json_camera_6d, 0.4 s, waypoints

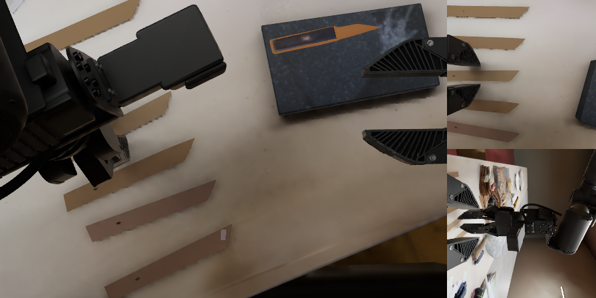R 108 -38 548, -100 2 7, -1 -100 3, 39. L -106 -17 693, 7 2 100, 44 89 -5, 27. Camera 708, -7 -3 -100
{"right": {"position": [0.108, -0.038, 0.548], "rotation": [-0.073, -0.025, -0.997, -0.015, -1.000, 0.026], "gripper": 0.039}, "left": {"position": [-0.106, -0.017, 0.693], "rotation": [0.893, -0.447, -0.054, 0.445, 0.894, -0.047], "gripper": 0.027}}

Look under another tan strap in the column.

{"right": {"position": [0.108, -0.038, 0.548], "rotation": [-0.072, -0.026, -0.997, -0.015, -1.000, 0.028], "gripper": 0.040}, "left": {"position": [-0.105, -0.016, 0.706], "rotation": [0.894, -0.445, -0.055, 0.443, 0.895, -0.045], "gripper": 0.027}}
